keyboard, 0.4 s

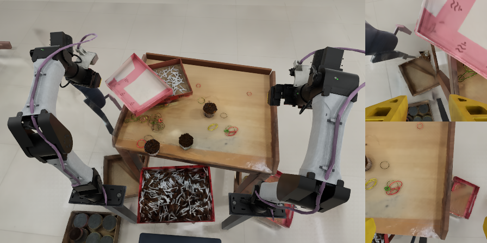R 348 570 431, 4 87 49, 100 0 -9, 94. L -359 646 578, 12 90 42, 97 -1 -25, 35. Camera 881, 0 85 52, 100 0 0

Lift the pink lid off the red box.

L> d9 f34 w82 i3 e10 l1 x1
